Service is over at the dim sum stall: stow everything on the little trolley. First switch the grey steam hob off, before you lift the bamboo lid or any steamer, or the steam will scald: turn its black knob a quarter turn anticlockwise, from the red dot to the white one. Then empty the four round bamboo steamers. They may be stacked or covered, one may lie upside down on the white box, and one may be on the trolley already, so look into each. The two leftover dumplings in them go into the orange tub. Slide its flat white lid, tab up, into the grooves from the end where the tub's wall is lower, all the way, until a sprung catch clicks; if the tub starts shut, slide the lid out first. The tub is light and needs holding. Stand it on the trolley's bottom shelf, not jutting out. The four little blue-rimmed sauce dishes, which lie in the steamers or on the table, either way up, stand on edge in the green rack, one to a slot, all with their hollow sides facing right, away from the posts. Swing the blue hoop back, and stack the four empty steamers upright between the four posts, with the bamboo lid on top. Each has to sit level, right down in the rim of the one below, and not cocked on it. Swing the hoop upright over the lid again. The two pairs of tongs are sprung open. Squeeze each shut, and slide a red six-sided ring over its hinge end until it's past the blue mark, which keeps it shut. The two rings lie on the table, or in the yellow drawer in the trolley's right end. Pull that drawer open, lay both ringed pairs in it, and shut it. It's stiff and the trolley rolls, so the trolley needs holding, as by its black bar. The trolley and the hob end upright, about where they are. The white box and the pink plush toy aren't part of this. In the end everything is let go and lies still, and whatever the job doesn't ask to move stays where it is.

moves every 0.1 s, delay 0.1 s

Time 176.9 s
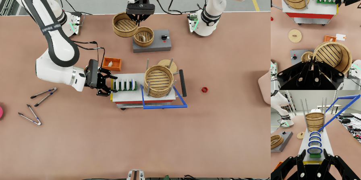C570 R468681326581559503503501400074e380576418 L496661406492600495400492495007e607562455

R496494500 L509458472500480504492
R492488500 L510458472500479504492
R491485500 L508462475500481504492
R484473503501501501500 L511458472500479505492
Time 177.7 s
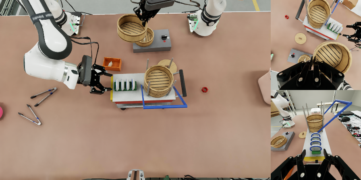C570 R461672327577563504501505400074e376572423 L504641386487598488412483456007e613562460

R497480544507503514500 L518453468500475507492
R502492537504502511500 L513463477500481506492
R507502535502501512467 L512466477500480506492
R509508536501501513467 L512468474500479506492
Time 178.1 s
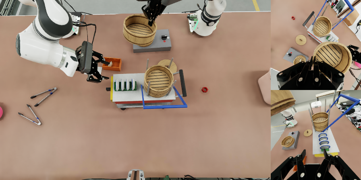C570 R460664339568573509498514401073e372567433 L510630377485597482425477438007e615562463

R512510538501501515468 L514470468499475506492
R515509541500500515484 L516472462499474505492
R516508541500500514500 L517480458498473504492
R517508541500501513500 L516486454497472502492
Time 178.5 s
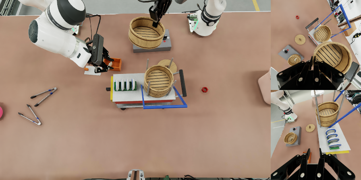C570 R463668351555583512496517402041e372565438 L514624368484596478442472423007e615562463

R517509539500502512500 L513496453496472500492
R518509538500503512500 L507504451496473499492
R519510537500504511500 L501511450496474499492
R521510537500505510500 L498515448496475499492
